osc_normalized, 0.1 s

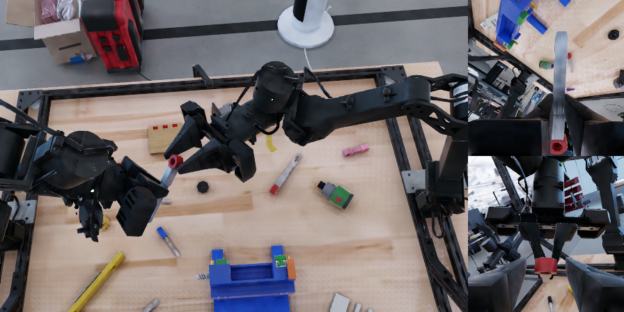R 15 62 315, -52 85 10, 77 51 -37, 41. L -21 95 287, 9 -71 -70, 78 49 -40, 10. Camera -271 -10 904, 44 -3 -90, -8 -100 -1

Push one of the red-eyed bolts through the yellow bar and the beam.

[0.000, 0.000, 0.000, 0.000, 0.000, 0.000, 0.08, 0.000, 0.000, 0.000, 0.000, 0.000, 0.000, 1.00]
